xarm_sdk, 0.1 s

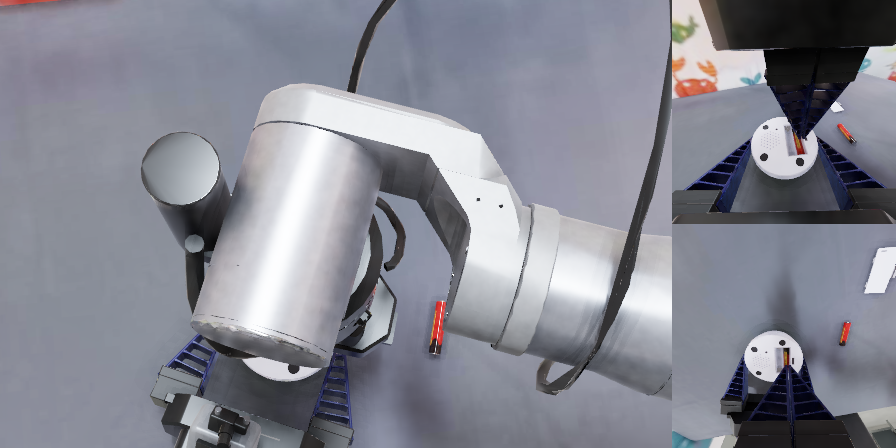R 357 -29 60, -4 2 -100, -47 -88 0, 3. L 366 -10 40, 80 -55 -24, -56 -83 1, 88. Camera 309 -40 754, 17 -4 -98, -28 -96 -1
right.set_servo_cartesian([357.1, -28.6, 60.4, -180.0, 2.9, -28.1])
right.set_gripper_position(28)
left.set_servo_cartesian([366.2, -9.7, 39.6, 177.1, -75.9, -31.5])
left.set_gripper_position(723)

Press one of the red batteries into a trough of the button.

right.set_servo_cartesian([357.3, -27.7, 62.3, -179.7, 2.9, -28.1])
right.set_gripper_position(21)
left.set_servo_cartesian([366.2, -9.7, 39.6, 177.1, -75.8, -31.5])
left.set_gripper_position(616)
